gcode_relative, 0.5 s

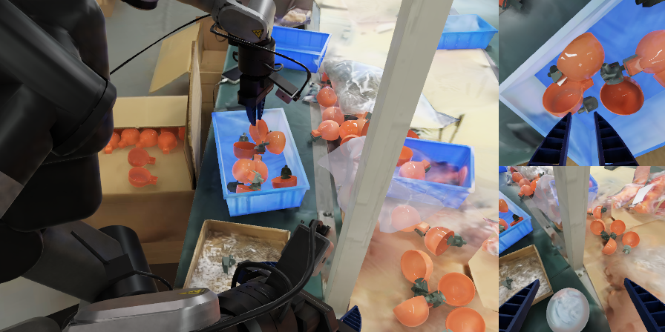R 241 -405 259, 74 33 -59, 41 -91 0, 102. L 462 182 98, 0 0 -100, -83 -56 0, 26. Camera 14 -645 774, 34 66 -67, 89 -46 0

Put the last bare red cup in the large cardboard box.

T2 G91 G1 X1.3 Y-1.0 Z-15.7 A-0.2 B0.1 C-0.1 S26.3
